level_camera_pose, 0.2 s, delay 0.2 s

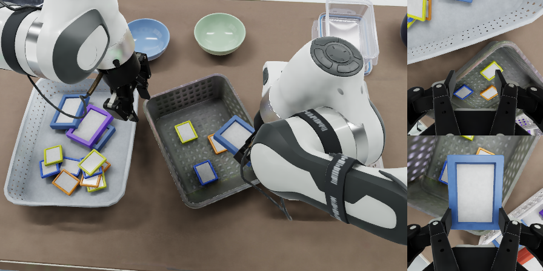R 94 734 376, -21 97 13, 67 5 74, 66. L -140 715 462, 15 99 -5, 36 -1 93, 57. Camera 858, -1 88 48, 100 1 0
R523683344479597513567505574066 L465679366515599495536499593057

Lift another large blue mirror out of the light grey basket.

R535683341481597516582507556050 L445681370509600497531500595000
